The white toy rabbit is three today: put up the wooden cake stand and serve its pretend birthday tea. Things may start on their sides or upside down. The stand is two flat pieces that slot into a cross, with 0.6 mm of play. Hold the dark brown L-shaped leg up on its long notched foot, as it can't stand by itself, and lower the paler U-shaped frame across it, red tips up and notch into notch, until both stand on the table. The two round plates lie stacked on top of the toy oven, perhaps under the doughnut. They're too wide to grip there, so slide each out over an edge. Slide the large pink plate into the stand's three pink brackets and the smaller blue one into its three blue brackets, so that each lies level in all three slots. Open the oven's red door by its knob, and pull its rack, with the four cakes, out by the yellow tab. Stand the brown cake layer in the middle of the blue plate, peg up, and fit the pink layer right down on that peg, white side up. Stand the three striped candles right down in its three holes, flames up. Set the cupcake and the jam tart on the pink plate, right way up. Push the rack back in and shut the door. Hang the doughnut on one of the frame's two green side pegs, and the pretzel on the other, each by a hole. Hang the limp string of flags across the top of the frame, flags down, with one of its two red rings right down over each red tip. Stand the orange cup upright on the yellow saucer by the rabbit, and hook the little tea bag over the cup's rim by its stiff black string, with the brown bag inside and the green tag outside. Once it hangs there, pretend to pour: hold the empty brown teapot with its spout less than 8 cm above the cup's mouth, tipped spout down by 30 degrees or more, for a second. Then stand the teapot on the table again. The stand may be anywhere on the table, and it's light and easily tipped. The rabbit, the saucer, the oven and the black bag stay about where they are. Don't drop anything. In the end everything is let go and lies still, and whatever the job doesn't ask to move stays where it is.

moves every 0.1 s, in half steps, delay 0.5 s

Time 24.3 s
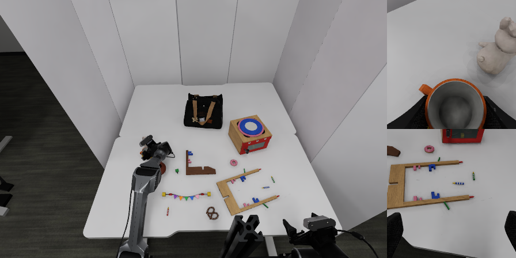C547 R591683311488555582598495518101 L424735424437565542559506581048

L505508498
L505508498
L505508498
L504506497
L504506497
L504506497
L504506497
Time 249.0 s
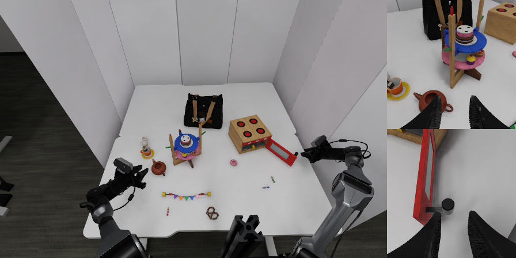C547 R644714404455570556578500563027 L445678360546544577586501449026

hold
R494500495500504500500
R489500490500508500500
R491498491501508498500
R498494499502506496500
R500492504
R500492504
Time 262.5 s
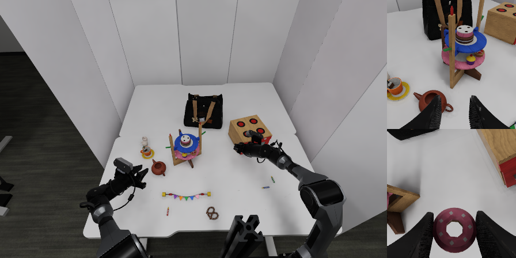C547 R554700404461569561585552496041 L445678360546544577586501449027

R414476565496478560490
R423474550500478557490
R434478528500482542490
R439484511502486529490
R443490500501492516490
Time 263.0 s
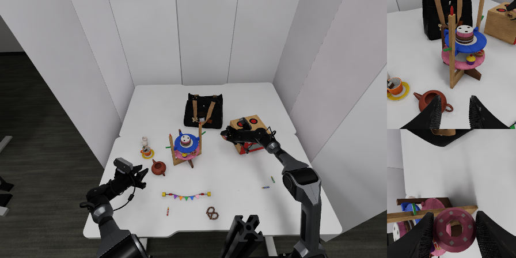C547 R536696423434554552557581487041 L445678360546544577586501449027

R441492494500496509490
R453492491500496504490
R468490492
R486492496
R494492499
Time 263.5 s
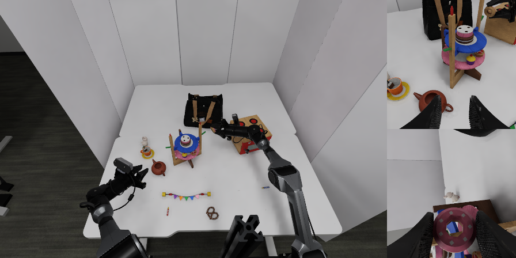C547 R523695434417533545531594490041 L445678360546544577586501449027

R496494500
R496494500
R496496498
R498496499
hold
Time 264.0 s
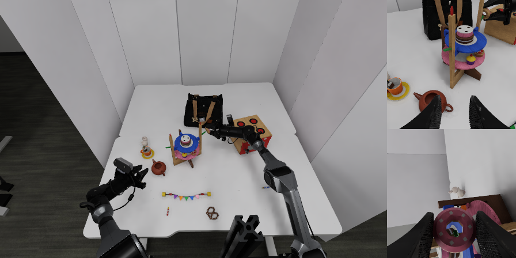C547 R517695432415531543529595490041 L445678360546544577586501449027

hold
hold
R492500494
R487504490
R480506486
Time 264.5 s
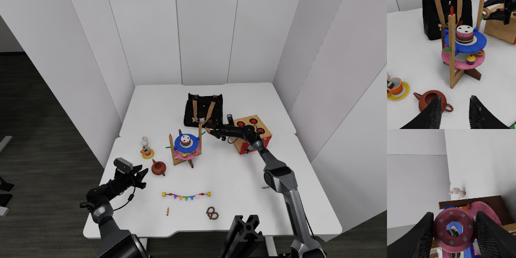C547 R517694432415530543529595490041 L445678360546544577586501449027

R474502485
R472500485
R472502485
R476508486
R482512491
R491506496
R496504498
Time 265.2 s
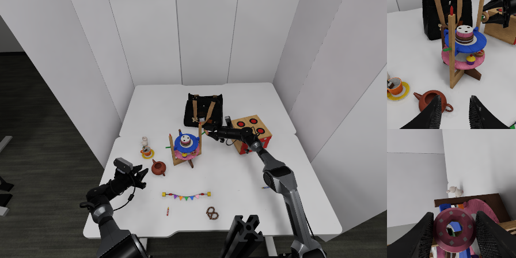C547 R514697431416531543530595490041 L445678360546544577586501449027

hold
hold
hold
R500500500499500502520
R500498500500500500520
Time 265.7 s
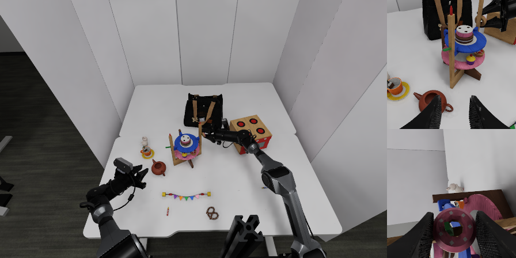C547 R510698429415530543530595491041 L445678360546544577586501449027

R500498500500500500513
hold
hold
hold
R517490492
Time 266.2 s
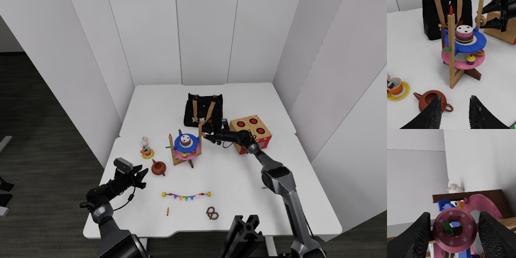C547 R510698429415530543529595491047 L445678360546544577586501449027

R536482484
R557472474503498499500
R574466471504498497500
R583480464507490481500
R585498456510482465500
R593516449510476451500
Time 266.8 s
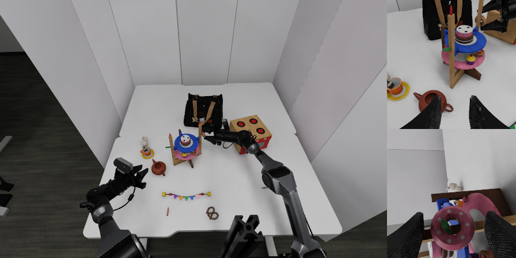C547 R511699427415531543530595490060 L445678360546544577586501449027

R602530442509474444500
R616540437501476441500
R625546437498478439500
R633560434492478437494
R640572433488480437494
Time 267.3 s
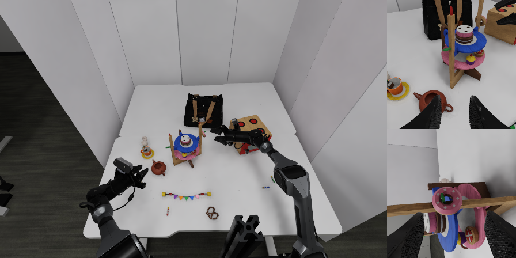C547 R523695422417537542537593493060 L445678360546544577586501449027

R634584437482482440486
R625590442478486443489
R625590442475488446483
R628588439472488447487
R639580435470488446482
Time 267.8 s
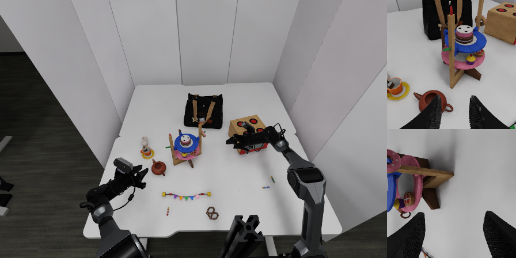C547 R548703409434570529574567506056 L445678360546544577586501449027

R646578430467490444487
R645570427466490446494
R641562427466492451500
R617544440470494460500
R594532451476496467500
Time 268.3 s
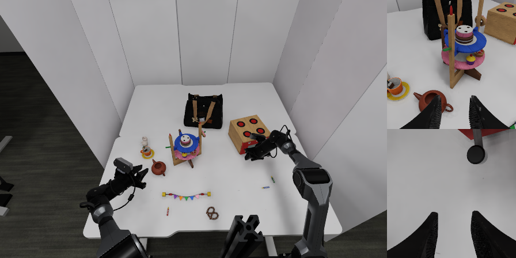C547 R573719397463592512593536509029 L445678360546544577586501449027

R559520468483498479500
R534512479490502489500
R518510486492502494500
R514508489493504497500
R514508489493504497500
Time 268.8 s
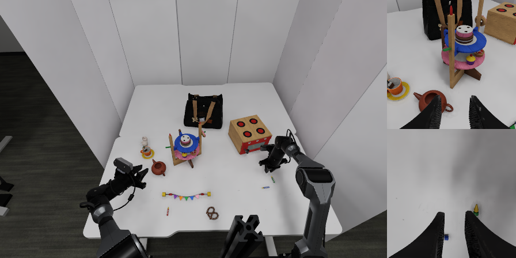C547 R598730385495600493599506514020 L445678360546544577586501449027

R511508490495504497500
R511506492
R507502494
R504502495
hold
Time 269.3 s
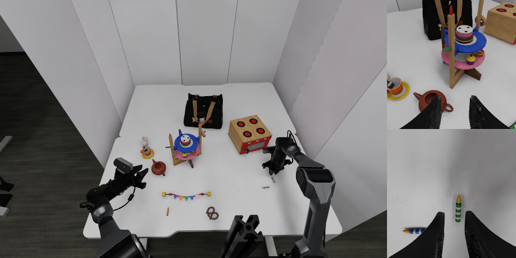C547 R602731383501599489599501515020 L445678360546544577586501449027

hold
hold
hold
hold
hold
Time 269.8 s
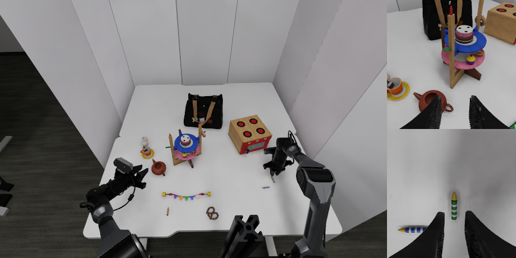C547 R603732382502599487599500514020 L445678360546544577586501449027

R502522501
R502544501500498500500
R501552503
R502548505
R501528507
R500512509
R499502511
R499500511
R500500509
R501500507
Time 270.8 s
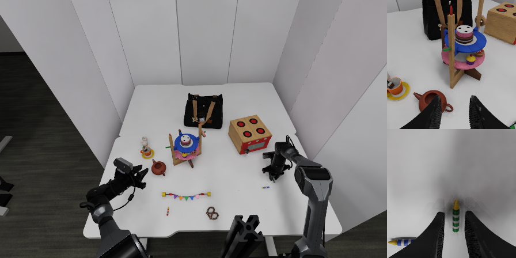C547 R603740380502599484599501514020 L445678360546544577586501449027

R501500507
R501500507
R501500507
R500500504
hold
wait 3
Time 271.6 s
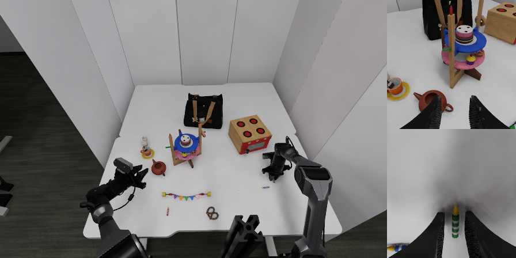C547 R603741381502599485599500514020 L445678360546544577586501449027

R500500500500500500480
R500500500500500500480
R500500500500500500493
R501500498498500499495
R501500498498500499495
R499500497500500500495
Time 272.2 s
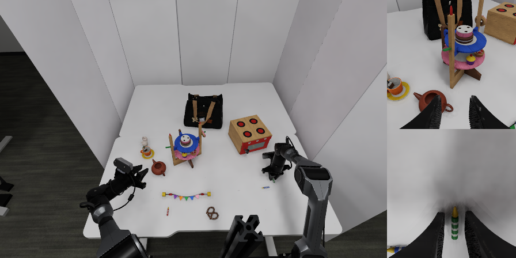C547 R603741381502599486599500514013 L445678360546544577586501449027

R498472499
R497444501
R496416503509500500495
R496396500516498499495
R480404515529496500495
R464420525532492502495
R436442552540486504495
R410452579548482505495
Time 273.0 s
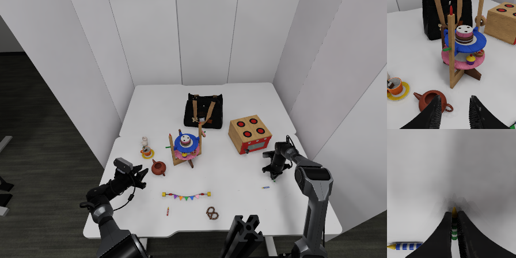C547 R604739381502599487599500514006 L445678360546544577586501449027

R393460587551480509495
R385462585548480511495
R373452582550480515495
R360444580551480518495
R350432575554478521495
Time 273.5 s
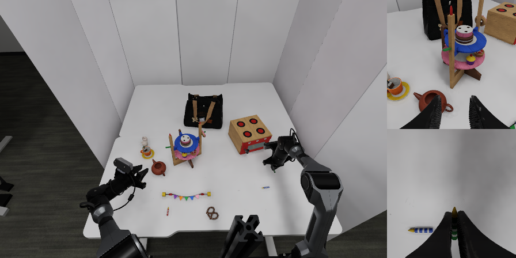C547 R599722388502600508598496519006 L445678360546544577586501449027

R346424569553478523495
R343418556552480525495
R343412547550480526495
R343410532548480529495
R346406522548480529495
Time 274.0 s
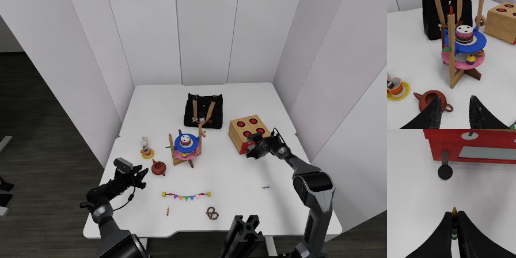C547 R575716404493591540594493533006 L445678360546544577586501449027

R346400507546480533495
R349396497544480534495
R354392486544480534495
R358388477541480535495
R368390466538482536495
